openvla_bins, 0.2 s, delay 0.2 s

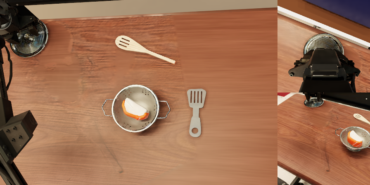R -263 -135 826, 16 12 98, 93 -35 -11, 41. Camera 724, -20 -23 -95

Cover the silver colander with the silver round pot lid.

126 127 127 129 128 128 177
